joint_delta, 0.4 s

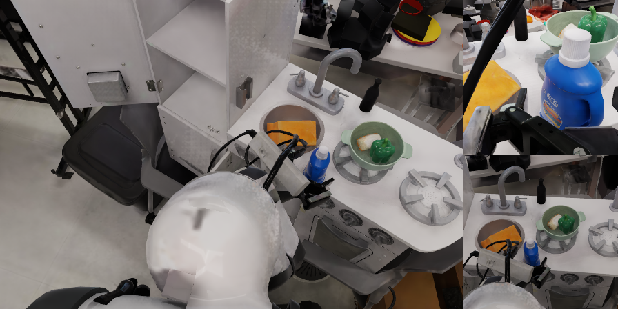R joints -5 23 -8 -128 -124 132 -25, 606 -269 325, 53 -78 -34, -83 -56 0, 88. Camera 199 -70 1064, 51 -1 -86, -2 -100 0

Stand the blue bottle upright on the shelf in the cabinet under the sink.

R493516498519494508503500
